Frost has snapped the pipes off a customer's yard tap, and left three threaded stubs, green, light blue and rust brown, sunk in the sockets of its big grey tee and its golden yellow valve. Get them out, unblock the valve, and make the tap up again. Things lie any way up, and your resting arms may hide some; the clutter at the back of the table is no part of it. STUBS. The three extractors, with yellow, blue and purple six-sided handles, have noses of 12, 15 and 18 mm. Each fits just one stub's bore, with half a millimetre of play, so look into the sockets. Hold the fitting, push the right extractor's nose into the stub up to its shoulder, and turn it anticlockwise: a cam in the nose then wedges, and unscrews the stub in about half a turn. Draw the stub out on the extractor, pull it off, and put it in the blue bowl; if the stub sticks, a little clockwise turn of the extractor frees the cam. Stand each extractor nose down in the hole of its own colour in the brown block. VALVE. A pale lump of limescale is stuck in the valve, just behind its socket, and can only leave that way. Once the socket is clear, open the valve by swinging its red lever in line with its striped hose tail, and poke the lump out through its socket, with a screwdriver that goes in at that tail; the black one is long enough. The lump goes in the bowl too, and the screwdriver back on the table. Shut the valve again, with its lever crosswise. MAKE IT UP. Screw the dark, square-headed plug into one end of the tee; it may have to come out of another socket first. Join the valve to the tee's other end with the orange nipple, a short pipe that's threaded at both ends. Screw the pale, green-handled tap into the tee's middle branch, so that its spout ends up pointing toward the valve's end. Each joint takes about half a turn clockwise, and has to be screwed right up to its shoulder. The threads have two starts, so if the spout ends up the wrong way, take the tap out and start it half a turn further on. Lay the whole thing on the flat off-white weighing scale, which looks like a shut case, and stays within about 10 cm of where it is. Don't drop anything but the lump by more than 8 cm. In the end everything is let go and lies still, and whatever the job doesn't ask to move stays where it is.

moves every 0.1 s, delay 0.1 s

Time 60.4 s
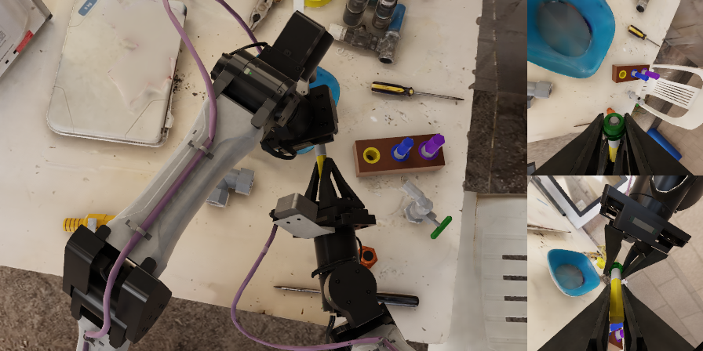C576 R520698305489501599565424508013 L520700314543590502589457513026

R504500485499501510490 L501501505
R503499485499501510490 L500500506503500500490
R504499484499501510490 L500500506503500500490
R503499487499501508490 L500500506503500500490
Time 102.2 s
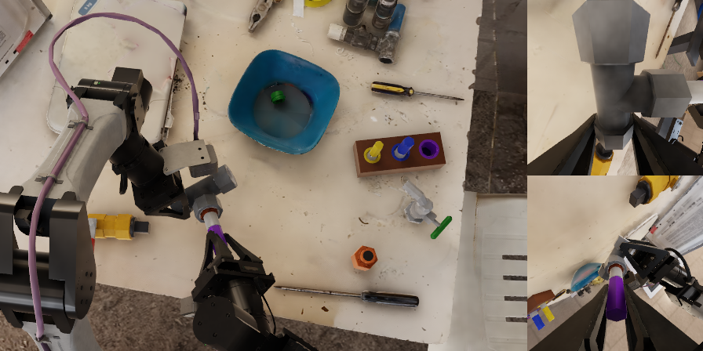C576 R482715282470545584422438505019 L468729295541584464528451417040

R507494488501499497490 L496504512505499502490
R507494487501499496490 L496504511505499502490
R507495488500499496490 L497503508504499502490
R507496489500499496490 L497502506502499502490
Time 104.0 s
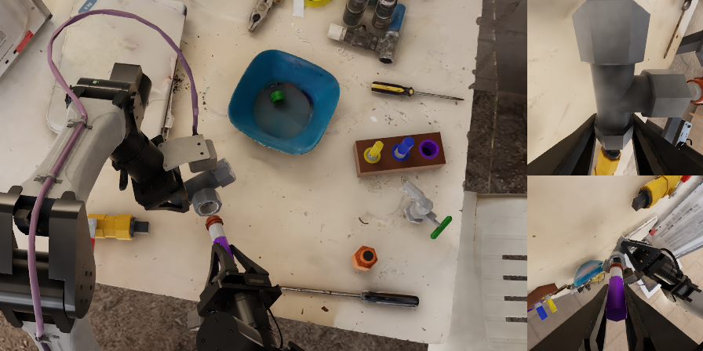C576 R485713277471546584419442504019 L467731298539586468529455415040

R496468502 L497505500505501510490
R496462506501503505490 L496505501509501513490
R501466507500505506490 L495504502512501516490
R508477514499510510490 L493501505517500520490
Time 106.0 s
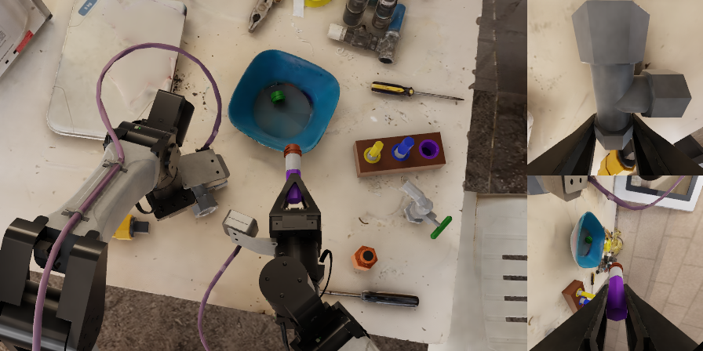C576 R512702300502525597495403525019 L462741302500600497542497409040

R524505515510513526490 L500501503
R515514511508509520490 L499500502
R508516508507506515490
R503514506507503512490
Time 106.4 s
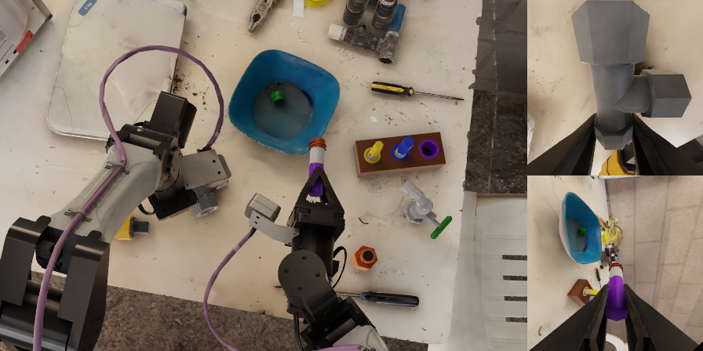C576 R519707303510521597514403519019 L462742302500600499542499409040

R502510506506502510490
R502505506506502509490
R502503505506502507490
R502504504505501506490
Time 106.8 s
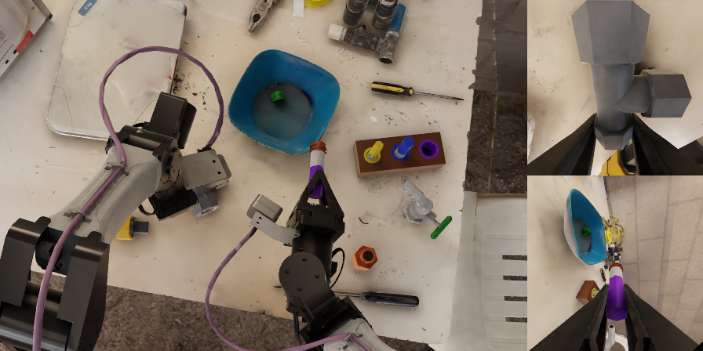C576 R519712304511519598519403517019 L462742302500600499542499409040

R503507502503501505490
R503507502503501505490
R502506503503501505490
R502506503503501504490
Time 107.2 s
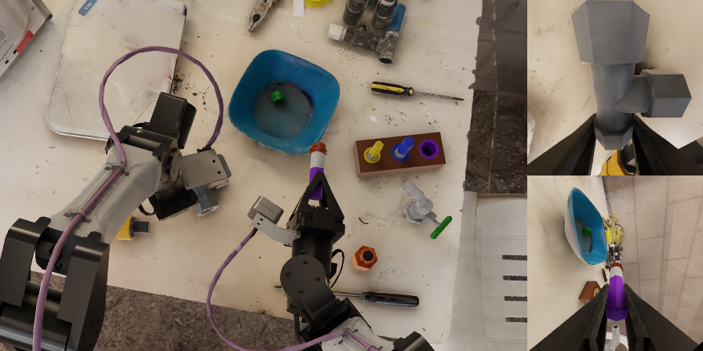C576 R519715304511518598520403515019 L462742302500600499542499409040

R502504503502501504490
R502501503502501504490
R502500502502501504490
R502500503502501504490
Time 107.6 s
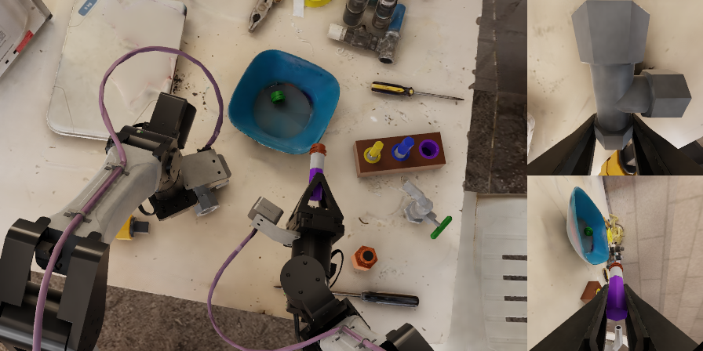C576 R519716304511517598521403515019 L462742302500600499543499410040

R502500502502501504490
R502501502502501504490
R502501502501500503490
R501501501
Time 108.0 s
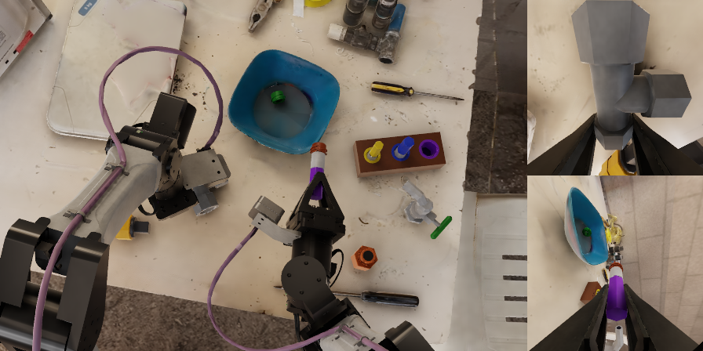C576 R520716304512516598523404513019 L462742302500600500543500410040

hold
R498500500
R498501500
R498501500
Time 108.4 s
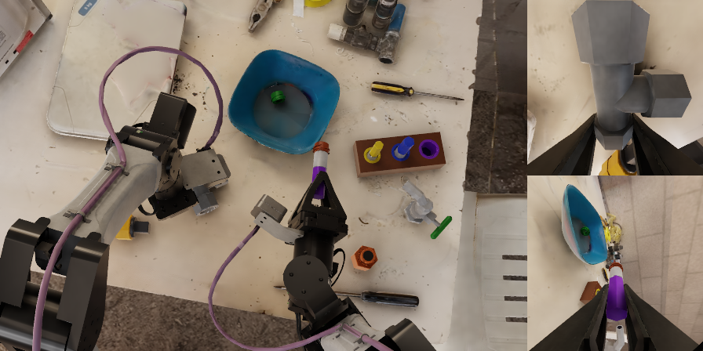C576 R521715304512516598525404512019 L462742302500600500543500410040

R498502500
R498502500
hold
hold
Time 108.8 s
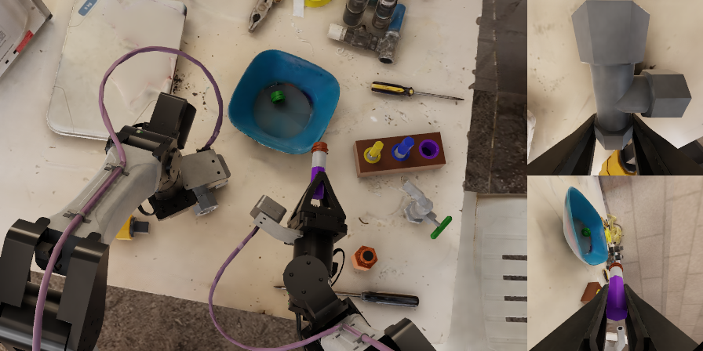C576 R520716304511516598524404513019 L462742302499600499543500410040

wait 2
L501500500500501500522
L501500500500501500522
L501500500500500500520
hold
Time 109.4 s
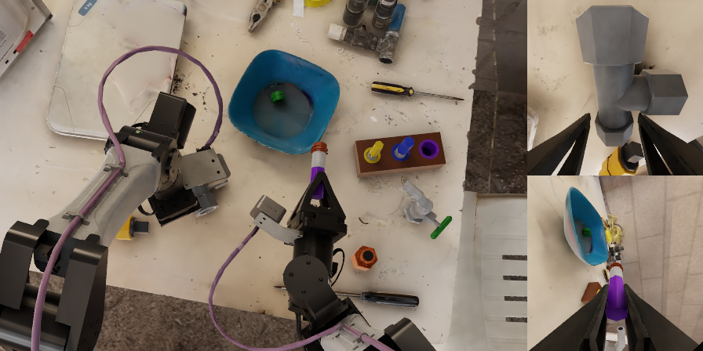C576 R520716304511516598524404513019 L462741303500600500543500410060

L500504499
L500503499
L500503499
L500503499
L500495499
L500488499
L502474501
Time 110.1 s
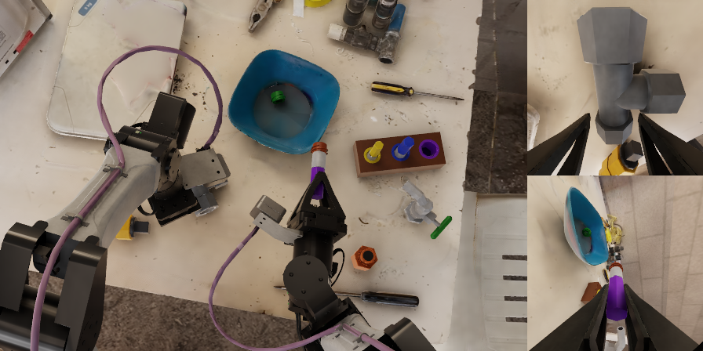C576 R520716304511516598524404513019 L462741302500600500543500410061

L504462505500499499500
L513457511500494497500
L521457514500488494500
L530465515497483492500
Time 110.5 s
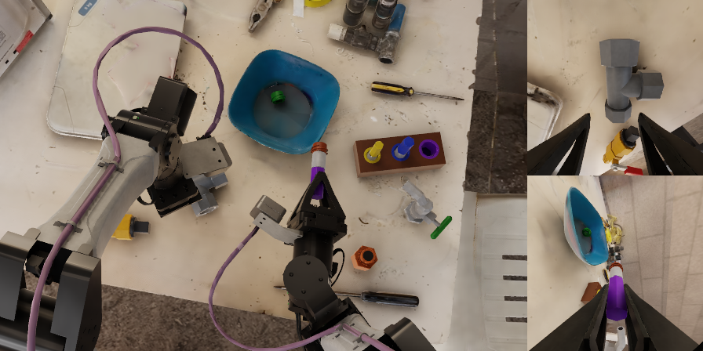C576 R520716304511516598524404513019 L464731306500600500544500410061

L534474513495479491500
L529486508493481492500
L530490505491480492500
L532488506490478492500
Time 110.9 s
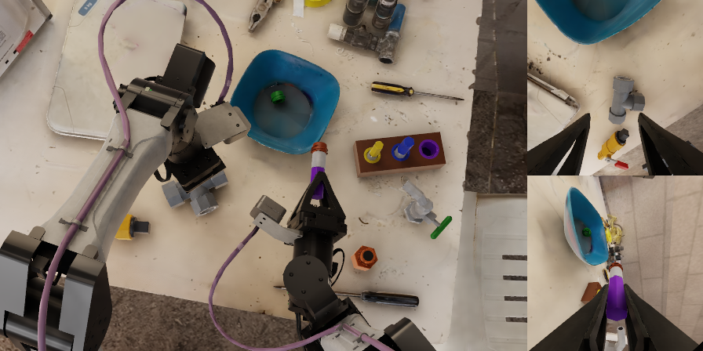C576 R520716304511516598524404513019 L474721312509600501557496418061

L529488508492481493500
L532486508492479492500
L533486505490478492500
L528489504490481493500
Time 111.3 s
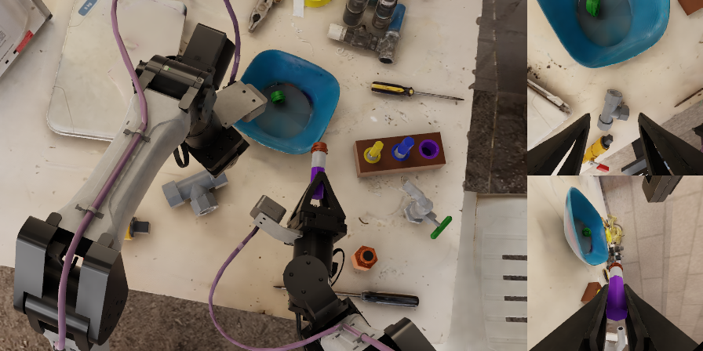C576 R520716304511516598524404513019 L483716315516599498570487430061

L532488503489480493500
L534487501487478493500
L528490500489482494500
L531490498488480493500
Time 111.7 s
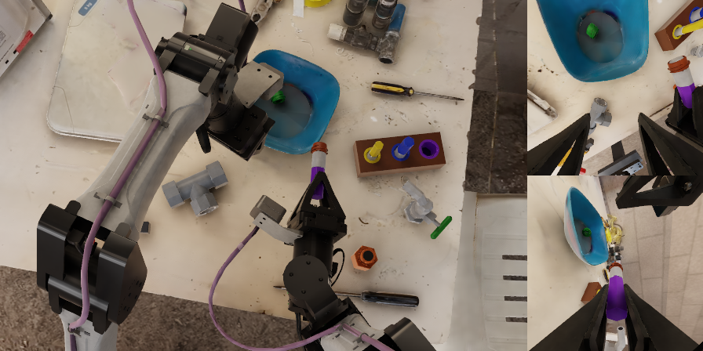C576 R520716304511516598524404513019 L493711318524597495580478444061

L532489496486478493500
L538492498484476493500
L539497497484477493500
L530502494485481495500
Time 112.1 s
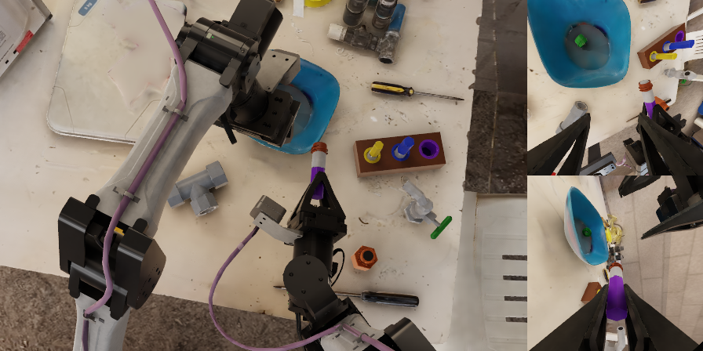C576 R520716304511516598524404513019 L504707319532594491587467462061

L524506494486483496500
L520506496488485496500
L519506498490487496500
L518506499491489497500
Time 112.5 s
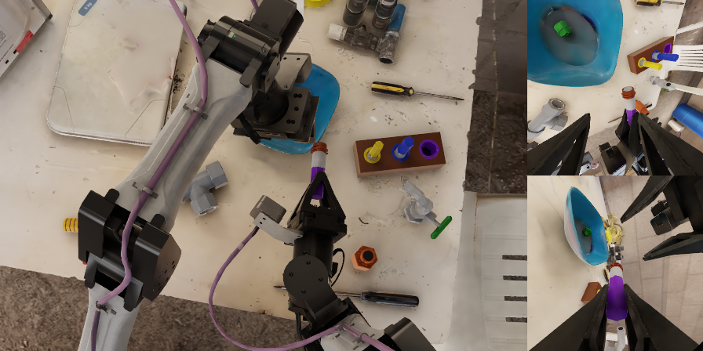C576 R520716304511516598524404513019 L511708317537592485590461480061

L517505501493491497500
L513505501494493498500
L512505500495493498500
L511506500495493498500
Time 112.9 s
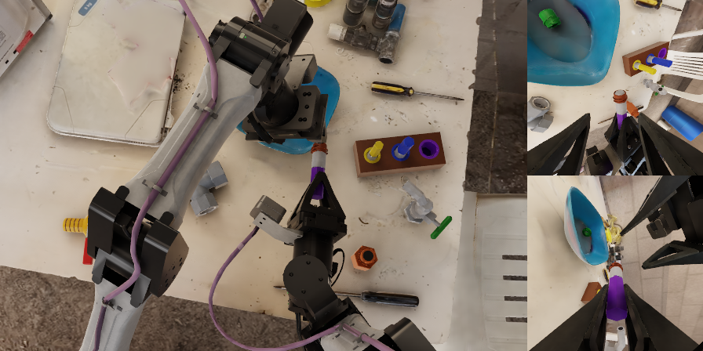C576 R520716304511516598524404513019 L515708316540590483590458489061

L512506500494493498500
L511507501495495498500
L509507502496496498500
L506505502498498499500
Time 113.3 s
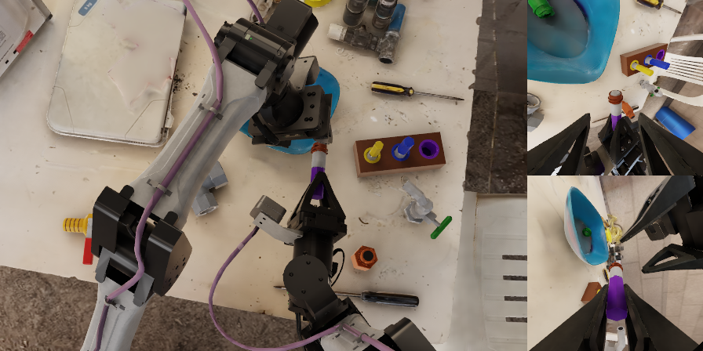C576 R520716304511516598524404513019 L517709316541589481590457495061

L505504503
L505504503
L505504503
L504504502
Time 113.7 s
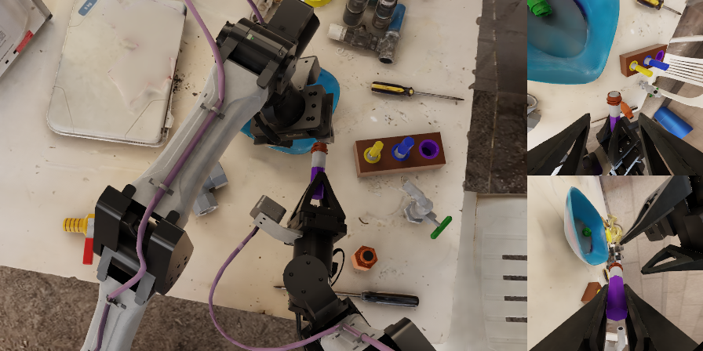C576 R520716304511516598524404513019 L517709316542589481590457496061

L502503501
L501500501
hold
hold
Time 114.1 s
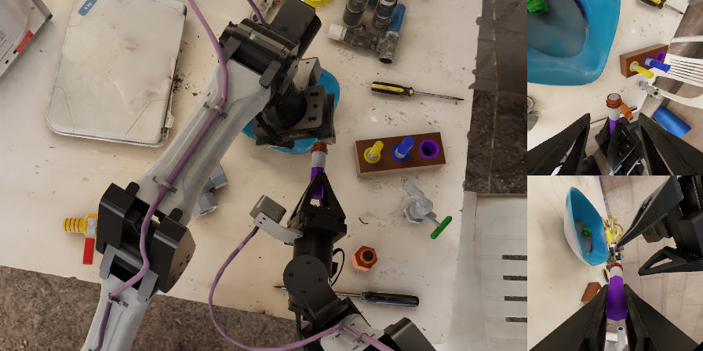C576 R520716304511516598524404513019 L518710316542589480590457497061

hold
L502505500500500500488
L504511500500499500488
L506516499500499500493
L506520496
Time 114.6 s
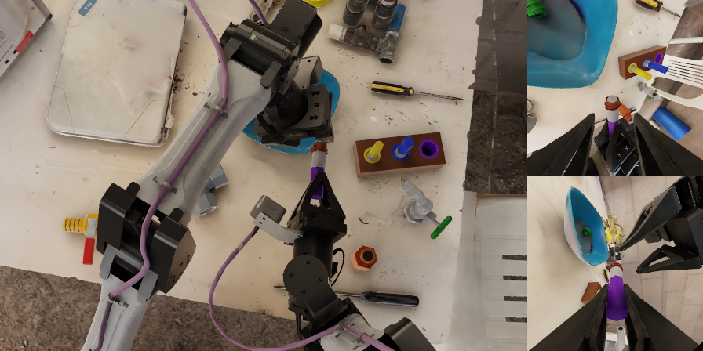C576 R520716304511516598524404513019 L519711316542589481590456497049

L506516496
L504509498
L503506499
L502506498
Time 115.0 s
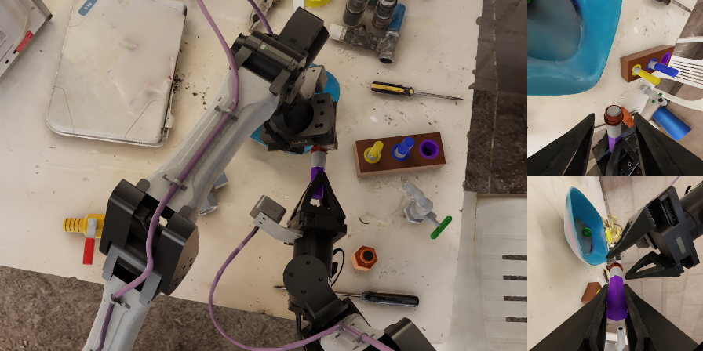C576 R520716304511516598524404513019 L521716315542589481590457498049

L501507497
L501507496
L502506496
L502506496
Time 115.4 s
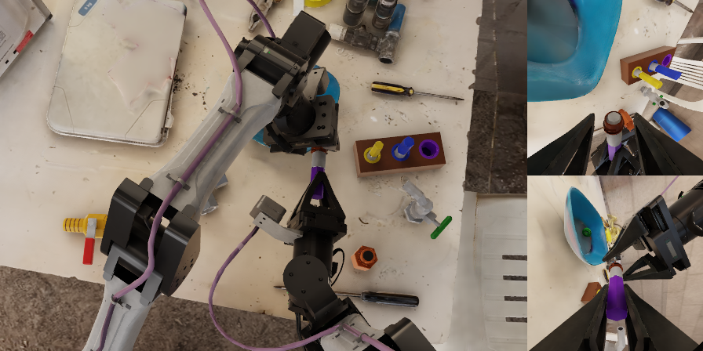C576 R520716304511516598524404513019 L522719315543588481590456498049

L500504496
L499502497
L498501497
L497500497
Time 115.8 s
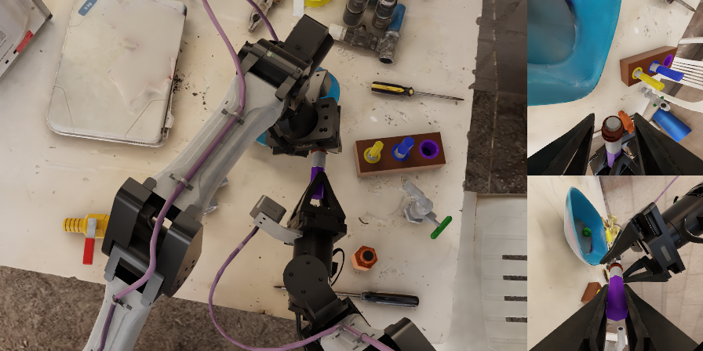C576 R520716304511516598524404513019 L523720315543588481590456498049

L497500497
L497500496
L498499497
L498496498
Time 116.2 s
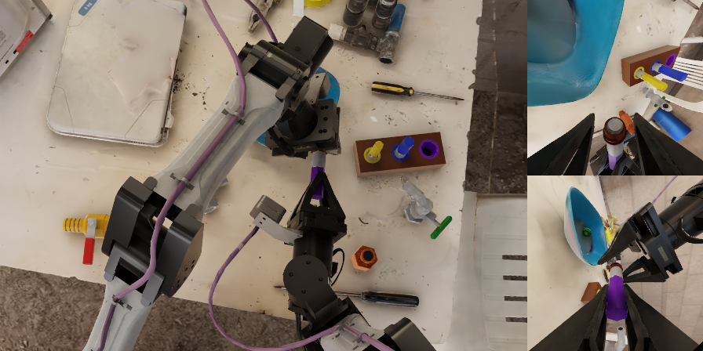C576 R520716304511516598524404513019 L522721314542589480590457498049

L499494500
L500494500
L500494500
L500494501
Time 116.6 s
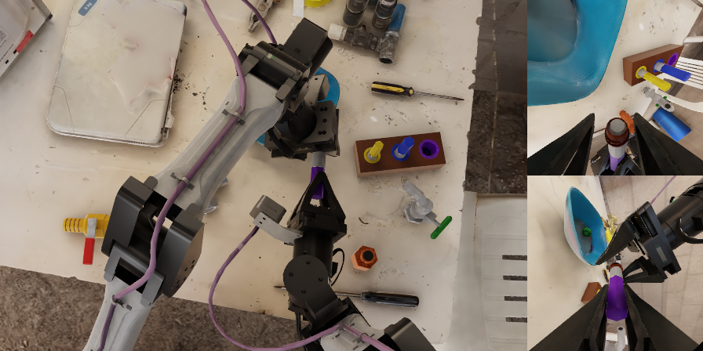C576 R520716304511516598524404513019 L522721314542589480590457498049

L500496500
hold
hold
hold
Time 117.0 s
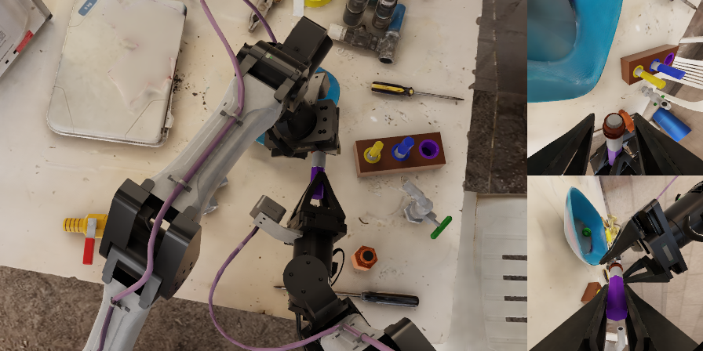C576 R520716304511516598524404513019 L522720314542588481590456498049

hold
L499501500500500500465
L499501500500500500465
L499500501500500500482
L499500501500500500490
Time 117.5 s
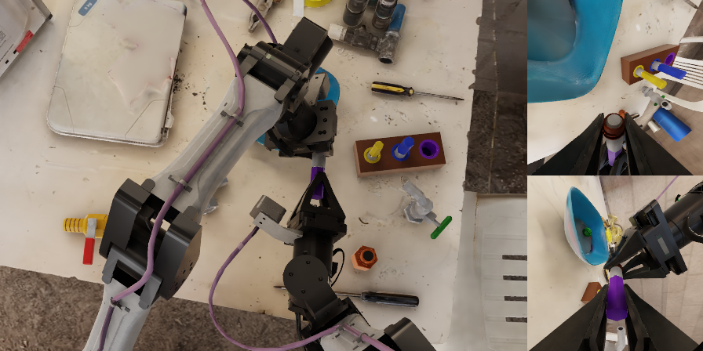C576 R520716304511516598524404513019 L522720314542588481590456498025

L499500501500500500490
L500500501500500500490
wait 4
R500499500501501505490
R501499500501502510490
R501499500502503517490
R501499500503504523490
R500499498503504525490
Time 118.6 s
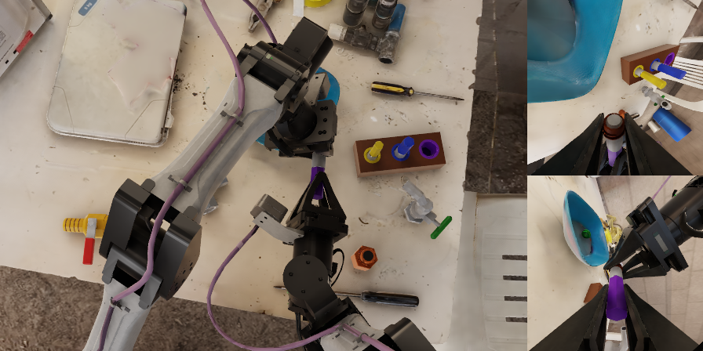C576 R520716304511516598534407512019 L522720314542588481590456498025

R500498495503504526490
R500498490502504523490
R501498486502504520490
R501498485501503515490
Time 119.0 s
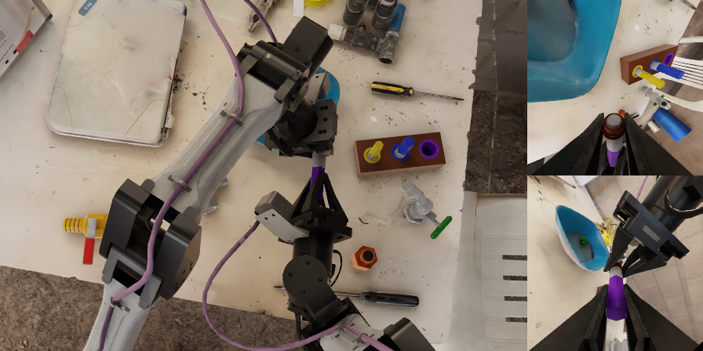C576 R520716304512516598552415508019 L522719314542588481590456498025

R502497484501503513490
R502497485501502511490 L501501502
R502497485501502510490 L501501503
R502497485501501509490 L500501502
